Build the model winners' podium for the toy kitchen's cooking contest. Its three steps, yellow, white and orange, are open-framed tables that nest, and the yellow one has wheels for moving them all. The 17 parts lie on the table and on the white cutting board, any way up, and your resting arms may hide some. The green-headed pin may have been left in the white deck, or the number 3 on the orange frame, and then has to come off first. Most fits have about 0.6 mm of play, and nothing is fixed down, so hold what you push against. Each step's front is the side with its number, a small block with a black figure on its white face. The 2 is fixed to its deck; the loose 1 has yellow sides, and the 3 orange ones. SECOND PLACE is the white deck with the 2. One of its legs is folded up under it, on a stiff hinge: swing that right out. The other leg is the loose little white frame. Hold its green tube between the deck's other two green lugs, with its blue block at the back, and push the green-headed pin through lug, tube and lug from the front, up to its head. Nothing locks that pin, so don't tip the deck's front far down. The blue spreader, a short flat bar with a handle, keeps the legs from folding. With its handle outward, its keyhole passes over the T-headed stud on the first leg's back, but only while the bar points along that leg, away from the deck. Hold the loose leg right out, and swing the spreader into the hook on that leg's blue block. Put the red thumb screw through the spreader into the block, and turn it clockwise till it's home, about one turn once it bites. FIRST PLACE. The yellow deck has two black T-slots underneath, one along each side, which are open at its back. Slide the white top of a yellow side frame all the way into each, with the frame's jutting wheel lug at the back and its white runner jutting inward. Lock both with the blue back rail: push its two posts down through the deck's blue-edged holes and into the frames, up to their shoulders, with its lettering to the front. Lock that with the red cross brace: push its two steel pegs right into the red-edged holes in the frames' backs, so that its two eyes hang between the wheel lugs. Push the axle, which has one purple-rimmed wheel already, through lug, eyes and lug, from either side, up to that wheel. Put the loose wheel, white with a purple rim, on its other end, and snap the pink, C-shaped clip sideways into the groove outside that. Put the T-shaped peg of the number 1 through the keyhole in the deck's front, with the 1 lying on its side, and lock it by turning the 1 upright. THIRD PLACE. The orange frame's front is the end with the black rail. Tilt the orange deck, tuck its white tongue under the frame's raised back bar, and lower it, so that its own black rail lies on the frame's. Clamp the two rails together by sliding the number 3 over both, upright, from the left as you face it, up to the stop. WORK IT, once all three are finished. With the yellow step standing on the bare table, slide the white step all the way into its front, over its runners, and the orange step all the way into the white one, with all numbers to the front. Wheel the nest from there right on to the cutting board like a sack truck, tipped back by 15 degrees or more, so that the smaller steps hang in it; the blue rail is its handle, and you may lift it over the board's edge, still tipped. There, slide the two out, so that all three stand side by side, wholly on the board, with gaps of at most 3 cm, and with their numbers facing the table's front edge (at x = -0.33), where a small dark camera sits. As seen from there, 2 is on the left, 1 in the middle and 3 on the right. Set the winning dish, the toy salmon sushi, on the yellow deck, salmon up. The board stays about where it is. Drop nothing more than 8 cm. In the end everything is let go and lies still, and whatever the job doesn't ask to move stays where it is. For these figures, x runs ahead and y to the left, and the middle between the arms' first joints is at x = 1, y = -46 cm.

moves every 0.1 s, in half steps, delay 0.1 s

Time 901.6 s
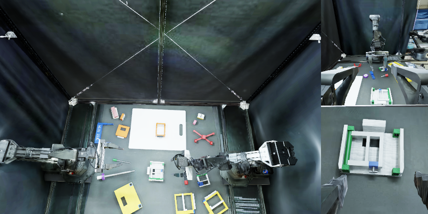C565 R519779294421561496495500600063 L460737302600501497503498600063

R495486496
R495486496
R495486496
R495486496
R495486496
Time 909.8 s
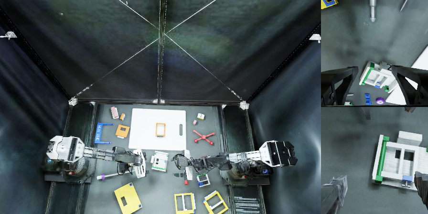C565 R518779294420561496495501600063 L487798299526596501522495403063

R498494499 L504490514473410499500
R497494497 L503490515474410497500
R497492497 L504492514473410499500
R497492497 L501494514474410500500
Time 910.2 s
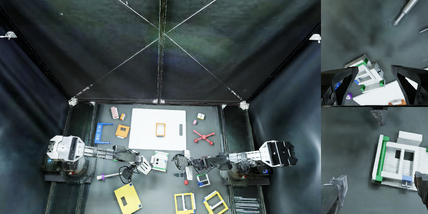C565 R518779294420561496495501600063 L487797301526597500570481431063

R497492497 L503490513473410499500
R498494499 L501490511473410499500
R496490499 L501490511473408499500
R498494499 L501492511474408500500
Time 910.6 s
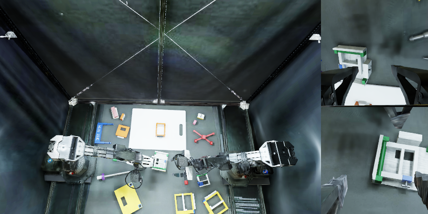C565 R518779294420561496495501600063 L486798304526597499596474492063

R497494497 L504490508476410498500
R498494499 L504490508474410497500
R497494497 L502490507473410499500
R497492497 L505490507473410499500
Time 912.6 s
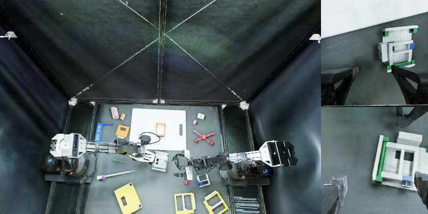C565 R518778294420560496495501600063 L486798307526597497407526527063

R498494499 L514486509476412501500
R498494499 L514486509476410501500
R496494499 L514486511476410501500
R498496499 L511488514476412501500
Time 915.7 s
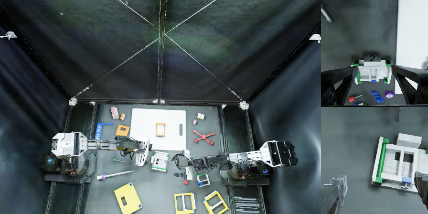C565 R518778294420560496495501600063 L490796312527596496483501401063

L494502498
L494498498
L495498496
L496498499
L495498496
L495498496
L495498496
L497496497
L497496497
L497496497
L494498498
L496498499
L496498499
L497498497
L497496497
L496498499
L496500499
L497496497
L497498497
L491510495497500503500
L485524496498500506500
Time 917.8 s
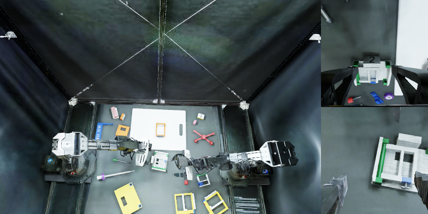C565 R518778294420560496495501600063 L490797312526597497484501401063

L490538490
L501540486500504503500
L504540488
L506538487
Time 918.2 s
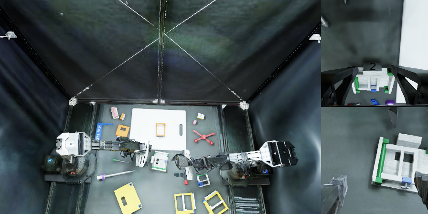C565 R518778294420560496495501600063 L489803311523597496484500401063

L513524490498502499500
L515516491500502497500
L513508493
L514502496
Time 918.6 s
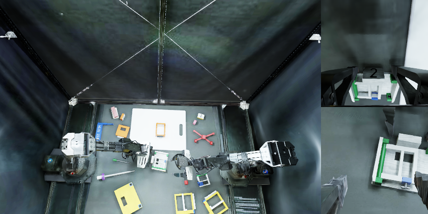C565 R518778294420560496495501600063 L490808311523597496484500401063

L509498495
L508494493
L510488498
L509486502501500496500
L507486503
L507488503
L504488501
L506488499
L506488499
L507488501
L506488499
L506488499
L504488501
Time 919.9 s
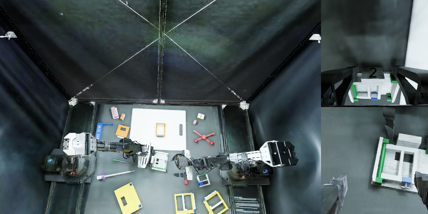C565 R518778294420560496495501600063 L491809311524597496484500401063

L506488499
L507488501
L507488501
L506488499
L506488499
L506488499
L507486501
L507486501
L507488501
L506488499
L507488501
L506488502500500497460
L507488501500502497460
L507488501500502497460
L507488501500500497460
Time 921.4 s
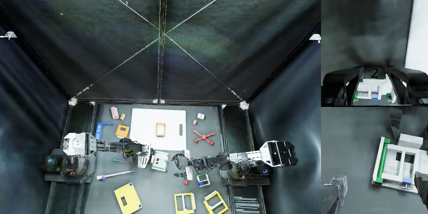C565 R518778294420560496495501600063 L491809311524597496484500401042

L506488502500500497460
L507488501500500497460
L507488501
L507488501
L507488503
L507488501
L507488501
L507488501
L506488502
L507488501
L506488502
L507488501
R493486515500506503481 L506478502
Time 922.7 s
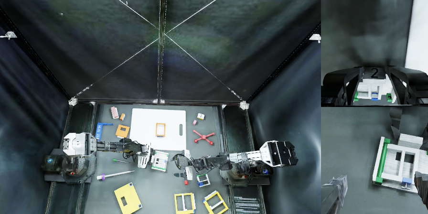C565 R518778294420560496495501600063 L491809311524597496484500401042

R488472531499510507481 L507466501
R498476573501522506490 L506448499497496495490
R510486611500532503500 L505436497493492497490
R514488638499542502500 L500432487480480502490
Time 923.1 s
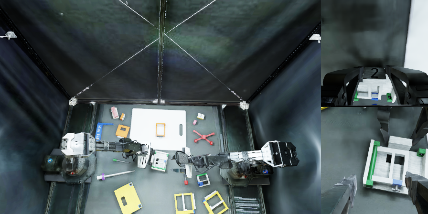C565 R517774300418558501502501600045 L491806310523597495484499401042

R514484648496546502500 L495434481469470506490
R514500632485552496500 L494436469453460511490
R515518615475556490500 L496436461443456513490
R512536587463560483500 L501434452436454515490
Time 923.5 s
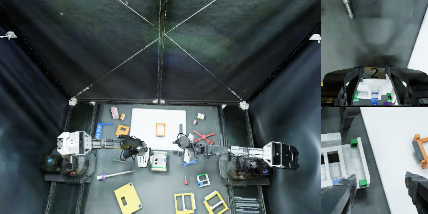C565 R520773323422559520529505596045 L489798306518596479503478403042

R511546568455562479500 L504430447433454516490
R511550553451562478500 L514428444429458512490
R514550543448562478500 L523428449426460509490
R515548533448562478500 L531436458424460508490
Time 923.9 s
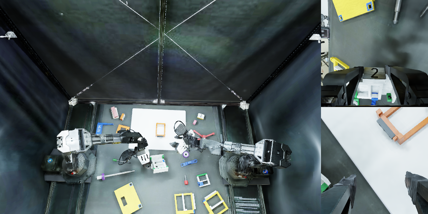C565 R521781334439575527563524574045 L489788296519583447530444423042

R514544524447562480500 L533446465422460507490
R513542513447560480500 L544444481425462504490
R511538506445560479500 L548442495428462500490
R510536498445560479500 L540448504441468496490
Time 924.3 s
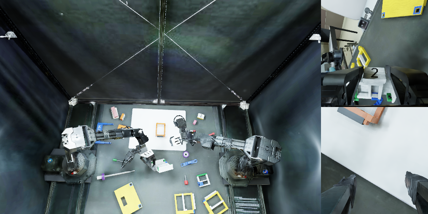C565 R523790337459589519587533536045 L496779291531554422546420463042

R506530492445560479500 L535454508454474496490
R503524484444558477500 L519472505471484497490
R501518480442556476500 L509482502483492499490
R496510476442554476500 L502488501491496498490
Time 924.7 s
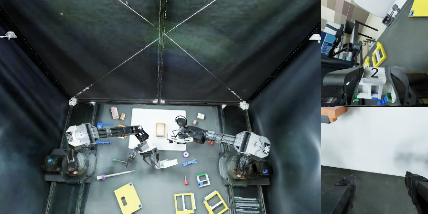C565 R524796334475597499597525493045 L501773293543535417548413488042

R493502474442552476500 L500492500494498501490
R487494471439552477500 L500492500
R484488472438550475500 L498494499
R480476471436546474500 L500494500
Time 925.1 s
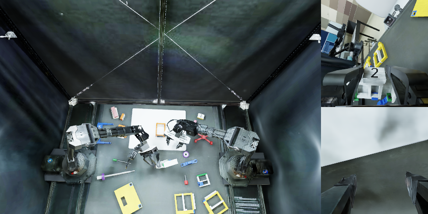C565 R523798329485594470590501457045 L501773293543534416548413490042

R476468473433544474500 L500492500
R475458477432540473500 L498494499
R474450481431538475500 L498494499
R474438491429534473500 L500492500
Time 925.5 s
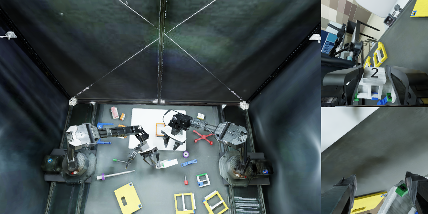C565 R519795324488581443576471442045 L501773293543534416548413490042

R474430497426530474500 L499492502
R480420509425522475500 L498492499
R485412521424518477500 L498492499
R487422510431506480500 L500492500
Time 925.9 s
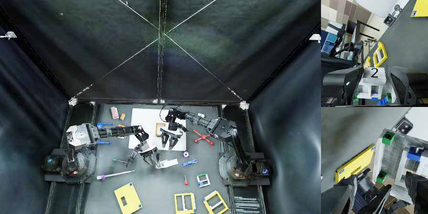C565 R514784321486547413556431454045 L501773293543534416548413490042

R488434493439496484500 L498492499
R487462459458486489500 L500490500
R489480432471478495500 L498492499
R490494427486480499500 L498492499
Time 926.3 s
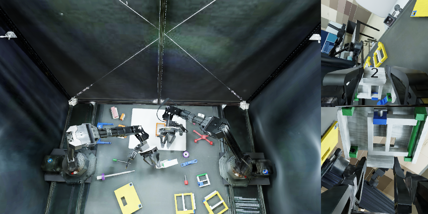C565 R512777318491519402548415479045 L501773293543534416548413490042

R492498437493482499500 L500490500
R497494469497492500500 L500492500
R499492492 L500492500
R505490504 L503488503497498497490
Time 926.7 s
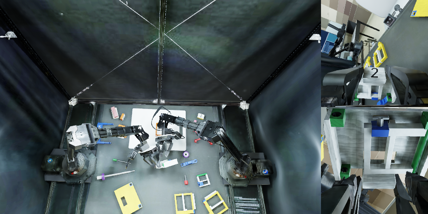C565 R510778308501515401549414487045 L501773293543534416548413490042

R508492506496502499500 L506482502
R508492506 L505484504
R508490506 L505484504
R508490506 L503484503
R506490505 L505484504
R508490506 L503484503
R508490506 L505486504
R508490506 L505486504
R507490508 L503484503
R505488509 L505484504
R505488507 L503486503
R506488505 L503486503
R507488508 L504486501
R505488507 L503488503
R505488507 L504488501
R507488508 L503488503
R507488508 L503488503
R505488507 L502488501
R506488505 L503488503
R507488508 L503488503
R506488505 L503490503
R505488507 L503488503
R505488507 L503488503
R505490507 L503490500
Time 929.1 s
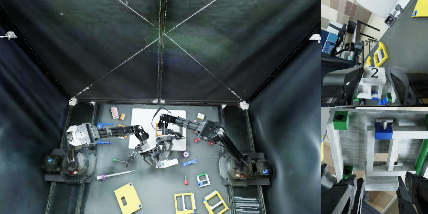C565 R510779308501514401548413488045 L502772293544533416548413490042

R503492505 L502490501
R502492504 L502492501
R503492503 L502492501
R502492504 L502490501
R502492501 L502492501
R500492503 L502490501
R502492501 L502492501
R502492504 L502490501
R502492504 L502492501
R503492503 L502494501
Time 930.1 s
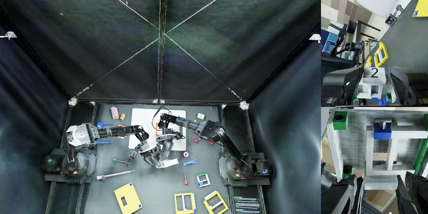C565 R511778308500513401548413489045 L502772293544533416548413491042

R502494501 L502494501
R502492501 L500494503
R502494501 L500492500
R502492501 L500494503
R502492501 L500494500
R502492501 L500494500
R500492503 L500496500
R501486496503500500500 L500494500
R503482490504500498500 L500496500
R502482476507502498500 L500494500
R500488462506502499500 L500494500
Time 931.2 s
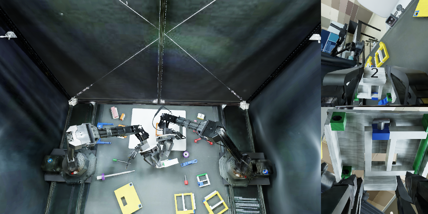C565 R511777308499514401547413488045 L502771293544532416548413491042

R501494457 L500494500
R500496459 L500496500
R501494470 L500494500
R499492479 L500494500
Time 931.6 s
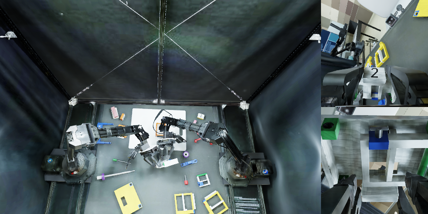C565 R511778302499516401546412486045 L502771293544532416548413491042

R499490486502498501460 L500494500
R500490490502498501460 L500494500
R501490493502498501470
R501490493502498501471
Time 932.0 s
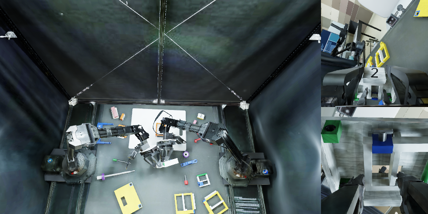C565 R511778301498516401546412485030 L502771293544532416548412492042

R500490490500498500471
R501490493500498500471
R501490493
R501490493
R502492491
R502492491
R501496493
R502500491
R502500491
R502500491
R501500493
R503500493
R503500493
R501500493
R501500493
R502498491
R501500493
R503500493
R501500493
R501500493
R502500494
R503498493
R501500493
R501496496504500501490
R501492498510502503490
R501488506522508508490
R498486512530512511490
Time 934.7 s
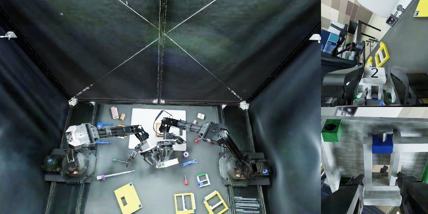C565 R511778302496519402546413481030 L502771293544532416547412491042

R497484513534514515490
R497484513536514516490
R499484514537514515490
R499484514537514515490
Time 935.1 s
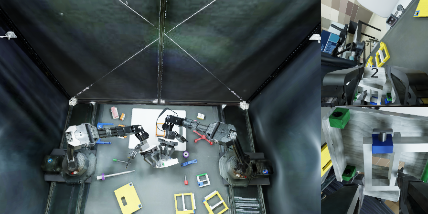C565 R510776304486537408549422461030 L502771293544532416547412491042

R500482510536516516490
R499482507536514516490
R501486506536514513490
R501484506536514513490
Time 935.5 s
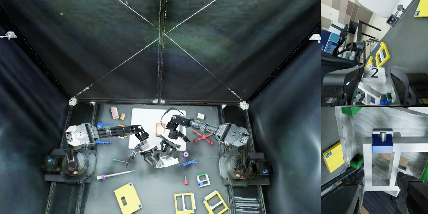C565 R510775307476552418550435443030 L502770293544532416547412491042

R502482504536516516490
R502482504534516515490
R502482504536514513490
R502484501536514513490
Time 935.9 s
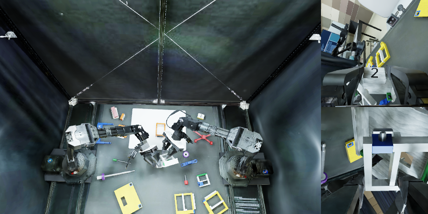C565 R511772310462567437548456424030 L502770293545532416547412492042

R503484500536514513490
R503484500536514513490
R503484500533514514490
R504484498533514514490
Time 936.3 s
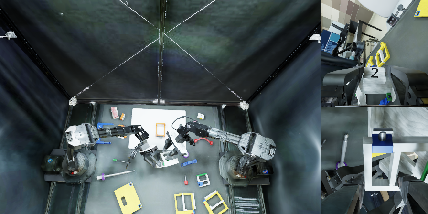C565 R511769311451575456542477412030 L502770293545532416547412492042

R503484497530512511490
R503486497527510511490
R503488497525508510490
R503488497525508510490
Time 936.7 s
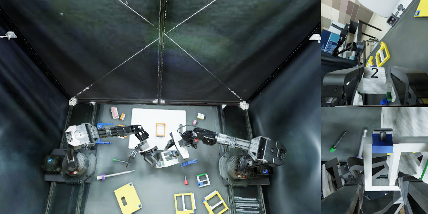C565 R512767312443578474535495407030 L502770293545532416547412492042

R504486495525508510490
R504484495525508510490
R505484497525508510490
R504482495524508509490
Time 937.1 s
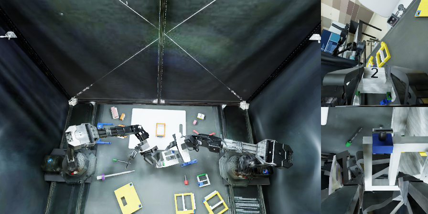C565 R513765312438578489528510405030 L502770293545532416547412492042

R504482495522504508490
R501488496518502507490 L498506499
R498490496512498504490 L497504497
R498494496506496502490 L497506500
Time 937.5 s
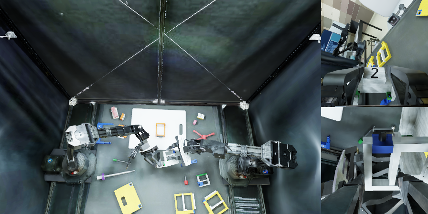C565 R514763312435576500523520405030 L503770293545531416546412492042

R496496499 L497506500
R497500500 L496506499
R496498499 L496508499
R496498499 L496506499
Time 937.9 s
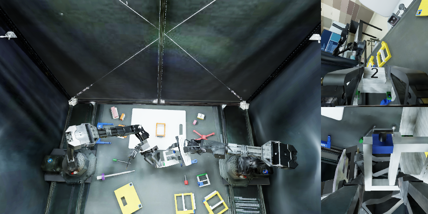C565 R514763312435576500523520405030 L503770293545531417546412492042

R496498499 L496506499
R496498499 L497504500
L497506500
L496506499
L496506499
L496506499
L496506499
L497504500
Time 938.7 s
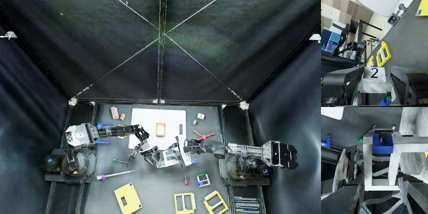C565 R514763312435576500523521405030 L503770293545531417546412492042

L496506499
L496506499
L497506497
L496504499
L497506497
L498504499
L497504497
L497504497
hold
R496490499500500500518 L494510498500500503490
R491484498500500503518 L491516498499498504490
